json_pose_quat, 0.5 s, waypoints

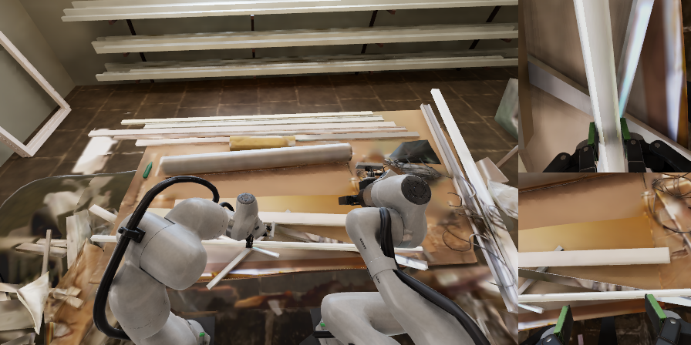R 346 -368 409, 49 0 -87, -2 -100 -2, 88. L 370 34 57, -9 1 -100, -99 11 9, 29. Camera -111 -1 1145, 65 -3 -76, -7 -100 -2
{"right": {"position": [0.346, -0.368, 0.409], "rotation": [0.005, -0.968, 0.013, -0.250], "gripper": 0.088}, "left": {"position": [0.370, 0.034, 0.057], "rotation": [0.032, 0.665, -0.746, -0.033], "gripper": 0.029}}

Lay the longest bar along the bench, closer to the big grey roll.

{"left": {"position": [0.390, 0.042, 0.091], "rotation": [-0.001, 0.667, -0.745, -0.002], "gripper": 0.000}}
